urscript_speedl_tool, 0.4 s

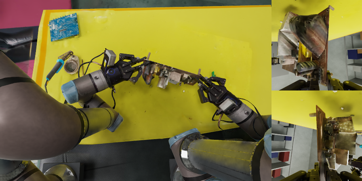R 266 576 214, -70 4 72, -71 9 -70, 13. L 46 553 276, 88 10 46, -46 -6 89, 17. Camera 748, 2 96 27, 100 -2 0

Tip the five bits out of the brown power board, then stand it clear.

speedl(in_tool([-0.051, 0.011, -0.025, 0.08, -0.35, -0.41]), a=5) # right
rq_move(255) # right
speedl(in_tool([-0.072, -0.031, -0.020, -0.06, -0.29, 0.45]), a=5) # left
rq_move(255) # left
